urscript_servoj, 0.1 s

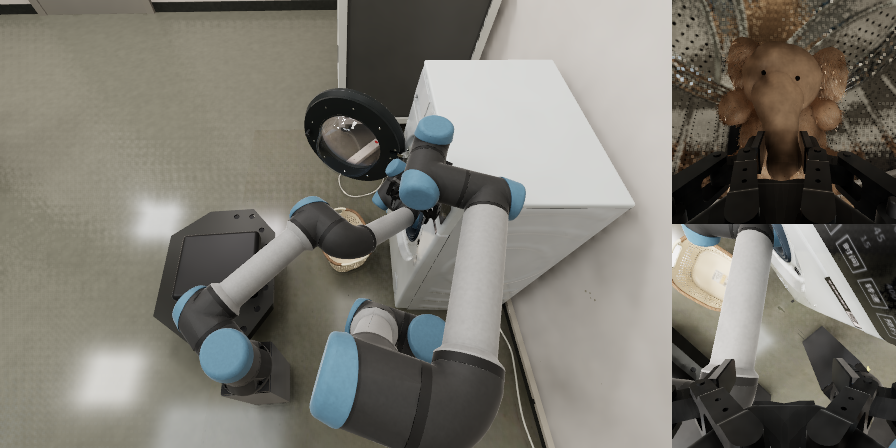R joints -203 -117 117 -88 -90 18, 319 -242 747, -4 1 -100, -66 -75 2, 85. L joints -230 -4 32 -154 -137 31, 572 -509 387, -30 -78 -55, -95 23 20, 30. Camera -167 -11 1503, 52 -3 -85, -7 -100 -1
servoj([-3.5435, -2.0391, 2.0449, -1.5352, -1.5766, 0.3135]) # right
rq_move(0) # right
servoj([-4.0192, -0.0653, 0.5576, -2.6931, -2.3872, 0.5413]) # left
rq_move(164) # left

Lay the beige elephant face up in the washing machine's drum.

servoj([-4.0183, -0.0812, 0.5841, -2.7173, -2.3779, 0.5231]) # left
rq_move(254) # left
